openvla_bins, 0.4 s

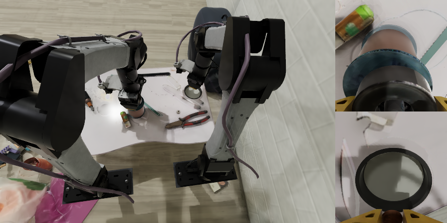R 120 -121 713, -6 42 91, 46 -79 40, 14. L -127 -51 618, -6 41 91, 14 -90 42, 55. Camera 650, 7 -41 -91

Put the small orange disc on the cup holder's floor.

128 128 128 128 128 128 0 128 127 127 129 128 128 41
